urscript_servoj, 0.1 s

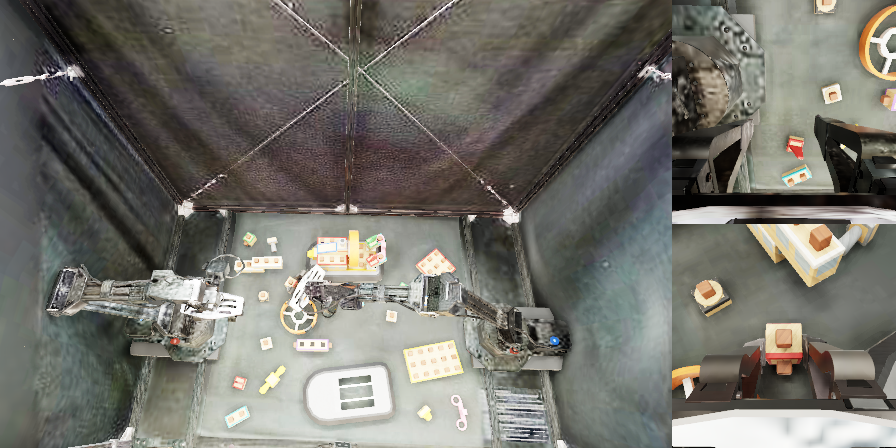R joints -9 45 -21 -29 30 -138, 146 174 32, 31 55 -77, 87 -50 0, 30. L joints 1 -44 43 0 90 -90, -2 334 199, -1 0 -100, 0 -100 0, 53. Camera -219 19 1228, 44 2 -90, 3 -100 0
servoj([-0.1533, 0.7909, -0.3609, -0.4992, 0.5159, -2.4065]) # right
rq_move(109) # right
servoj([0.0242, -0.7647, 0.7500, -0.0076, 1.5756, -1.5643]) # left
rq_move(0) # left

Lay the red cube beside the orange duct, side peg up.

servoj([-0.1526, 0.7936, -0.3615, -0.5013, 0.5125, -2.4033]) # right
rq_move(255) # right
